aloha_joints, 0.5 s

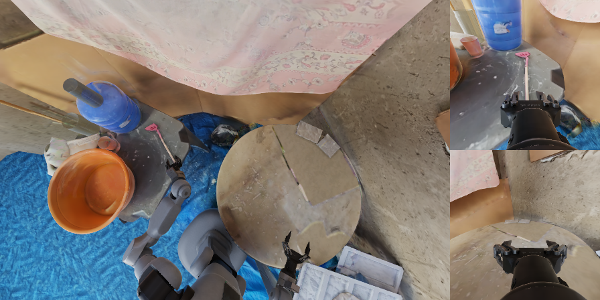R joints -106 73 30 128 14 -14 -2, 416 -204 184, 95 17 -27, 16 -99 -5, 102. L joints 96 -67 -53 -109 -69 18 -67, 285 623 41, 24 70 -67, 94 -33 0, 51. Camera 385 260 1198, 13 11 -98, 63 -77 -1
[1.681, -1.164, -0.921, -1.902, -1.200, 0.306, -1.174, 0.50, -1.847, 1.281, 0.528, 2.238, 0.250, -0.250, -0.027, 1.00]

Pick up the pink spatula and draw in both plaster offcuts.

[1.665, -1.167, -0.919, -1.880, -1.191, 0.299, -1.170, 0.49, -1.847, 1.281, 0.528, 2.238, 0.250, -0.250, -0.027, 1.00]
